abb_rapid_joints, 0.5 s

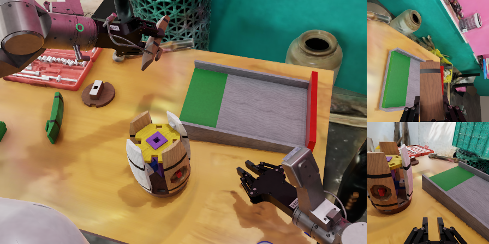R joints -15 33 -2 -84 21 -15 47, 405 -205 77, 63 74 -25, 76 -65 0, 16. L joints -41 24 40 -95 -120 24 51, 565 2 260, 60 -59 -54, 6 -64 76, 37. Camera 12 -202 725, 60 17 -78, 19 -98 -8
T_ROB_R: MoveAbsJ [-15.0,33.2,-2.2,-83.9,20.6,-14.8,46.6], vmax, fine, tool0;
T_ROB_R: g_MoveTo 15.8;
T_ROB_L: MoveAbsJ [-41.0,24.0,40.1,-94.6,-120.0,23.8,50.7], vmax, fine, tool0;
T_ROB_L: g_MoveTo 37.2;

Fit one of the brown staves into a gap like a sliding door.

T_ROB_R: MoveAbsJ [-6.8,38.9,-6.9,-91.2,4.2,-20.6,47.5], vmax, fine, tool0;
T_ROB_R: g_MoveTo 26.4;
T_ROB_L: MoveAbsJ [-47.8,34.5,52.0,-92.0,-87.8,43.2,13.8], vmax, fine, tool0;
T_ROB_L: g_MoveTo 0.0;
